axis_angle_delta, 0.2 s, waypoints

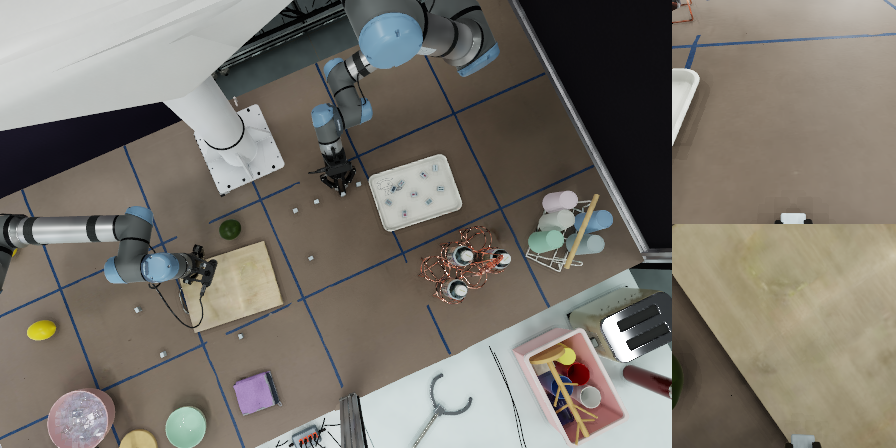R 338 -275 73, -1 1 -100, 75 -66 -1, 16. L 302 283 21, 70 -10 -71, -15 -99 0, 15. Camera 521 155 1396, -8 4 -100, 42 91 0

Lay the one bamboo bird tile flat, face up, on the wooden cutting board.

right position: 3.9 8.2 0.4; rotation: -0.43 0.53 -0.73 27.1; gripper: 0.0
left position: -0.1 0.0 0.1; gripper: 0.0
